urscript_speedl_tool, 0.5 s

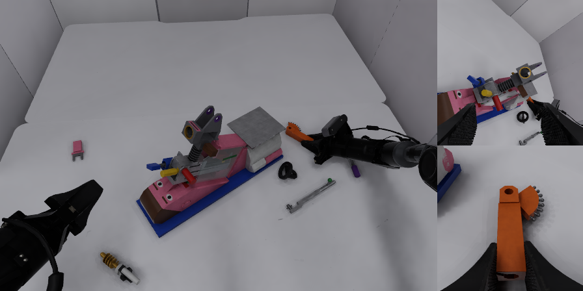R 261 677 573, -67 47 58, 65 0 76, 20. L -194 379 216, 33 34 88, 70 -71 1, 52. Camera 688, 0 77 64, 100 0 0

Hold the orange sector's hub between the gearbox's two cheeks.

speedl(in_tool([0.118, 0.014, -0.031, -0.24, 0.02, 0.05]), a=5) # right
rq_move(255) # right
speedl(in_tool([-0.011, 0.030, 0.029, -0.02, -0.19, -0.17]), a=5) # left
rq_move(120) # left
